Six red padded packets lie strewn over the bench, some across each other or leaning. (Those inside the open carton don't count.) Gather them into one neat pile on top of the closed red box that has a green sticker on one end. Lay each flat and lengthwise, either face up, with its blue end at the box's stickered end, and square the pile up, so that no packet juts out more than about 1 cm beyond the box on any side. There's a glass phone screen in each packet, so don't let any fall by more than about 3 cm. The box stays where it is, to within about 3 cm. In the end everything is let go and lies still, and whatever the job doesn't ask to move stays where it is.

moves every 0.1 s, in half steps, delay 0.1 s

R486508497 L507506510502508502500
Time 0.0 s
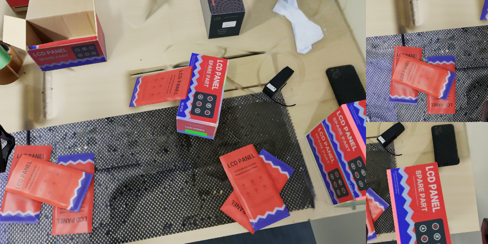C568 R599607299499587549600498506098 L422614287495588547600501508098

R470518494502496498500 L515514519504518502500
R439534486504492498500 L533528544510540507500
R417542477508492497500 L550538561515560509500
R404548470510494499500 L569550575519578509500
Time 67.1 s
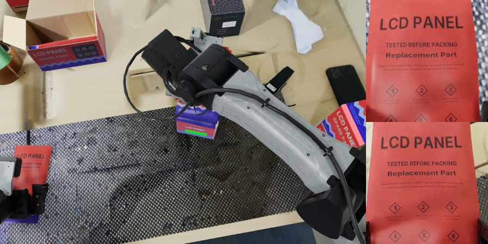C568 R512648335515583553598495479088 L405688285500582558600501498097

R508474505506504504490 L502504498
R508474505506504504490 L502504498
R508474505506506504490 L502504496
R508474505506506504490 L500504496
R508474505506504504490 L500504496
R508474505506504504490 L502504498
R508474505506504504490 L502504498
R508474505506504504490 L500504496
R508474505506504504490 L500504496
R508476505506506504490 L500504498
R508474505506504504490 L502504498
R510478507506506504490 L502504496500500498471
R513482509506508504490 L500504496498500498471
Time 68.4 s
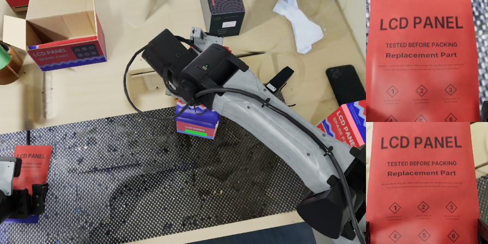C568 R512648335515583553598495479088 L405688285500582558600501498094

R515486511504508504490 L502504496498500498480
R517488511504510502490 L504504496498500498481
R514488507504508502514 L496488506504500502481
R510488505504506502511 L487474515508500507490
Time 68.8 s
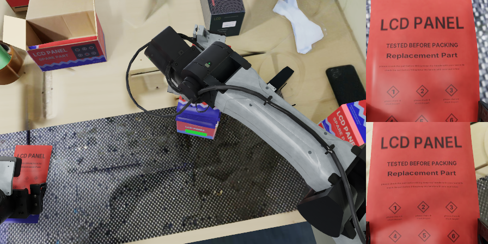C568 R513648336516583553597496477088 L405688286500581558600501498088

R508488503504504502508 L506440528510502507490
R508488503 L523404542511502509490
R510472501506504502500 L556382562513504509490
R512452499508504507500 L573372581517502509490
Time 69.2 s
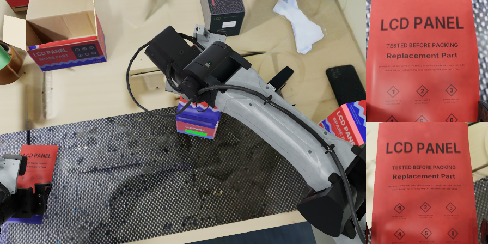C568 R513648336515583553597497477097 L411684286503583556600500495088

R531418490509502509500 L593386582514498505490
R549386479511500511500 L599398577510494503490
R587374463509496511500 L601400577510490501490
R613380451507490508500 L601398579512488501490
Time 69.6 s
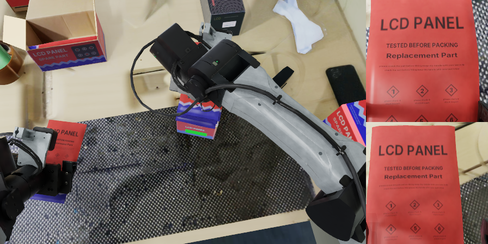C568 R517643335515583553597498476097 L430671297506583556599502485088

R636406439502486504500 L605402579510488499490
R643432431498482500500 L607410577508488499490
R643450427494478498500 L609412577508490497490
R639458427494474498500 L611408579510490497490
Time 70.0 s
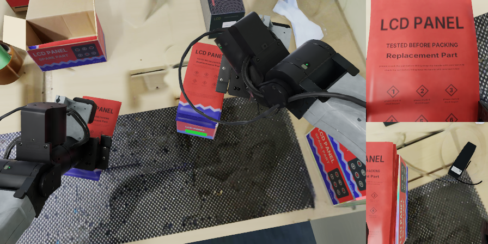C568 R540631326512583554598500479097 L452661307508583555598502482088

R631460428496474500500 L615406578510492497490
R623464432496474500500 L619406578510494495490
R598470440498474500500 L619406578510494495490
R580478447496476498500 L621406576510494495490
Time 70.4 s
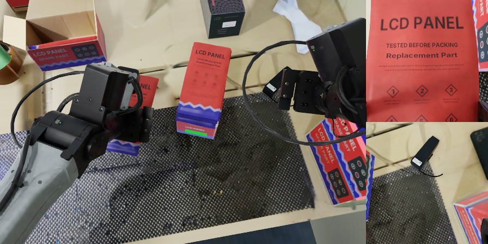C568 R563626317508585552599499486097 L473651318510584553598501480088

R551486457496478498500 L618410574510496493490
R534490464496482498500 L614414569510496493490
R516494473498486500500 L592426558510496493490
R508494476500490502500 L577436549510496495490
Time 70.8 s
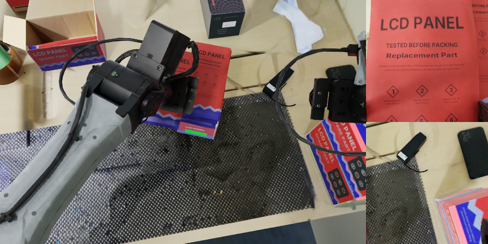C568 R573624313506586551600497493097 L494642328512585552597500478088

R503492480500492502500 L558446540510496495490
R503490482 L550450537512496495490
R503490484 L546458531514496493490
R503490484 L548464529516498493490
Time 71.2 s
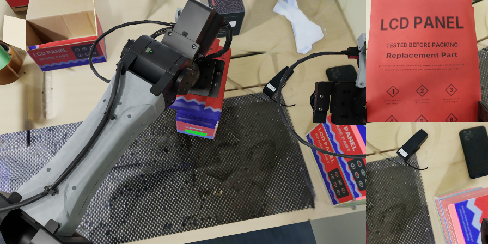C568 R573624312505586551600497496097 L505639334513584552597499477088

R505490484 L541478525514498495490
R505490484 L535490524514496495490
R505490484 L521502517510494499490
R503490484 L509510511506494502490
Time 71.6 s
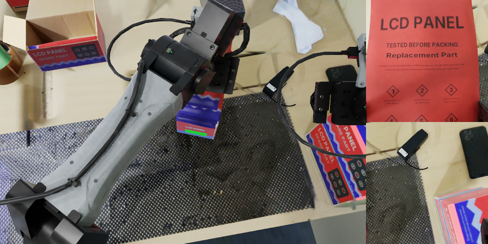C568 R573625312504586550600497497097 L512641336515582555597498477088

R503490484 L502516506504496504490
R503490486 L500520506502496504490
R503494486 L498516504
R503496486 L500508504
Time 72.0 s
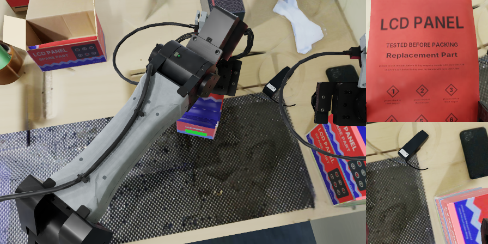C568 R573624311504586551600497497097 L513644337513582555597499478088

R503496488
R503496488 L500494504
R503496488 L500492502
R503496488 L500492502
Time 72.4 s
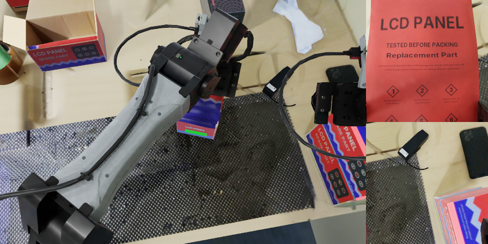C568 R573624311504586551600497497097 L513646337513583555598499478088

R503496488 L498494502
R503494490 L498492502
R502496494 L498492502
L498490502
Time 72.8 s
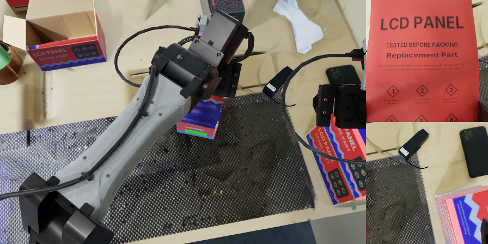C568 R573623310503586551600498497097 L513646337512583555598500478088

L498490502
L498488502
L498488502
L498488504
L498488504
L498488504
L498488502
L498488502
L498488504
L498488502
L498488502
L498488504
L498488502
L498488502
L498488502
L498488502
L498488502
L500496502502498502490
L500502502
L502510502498500502490
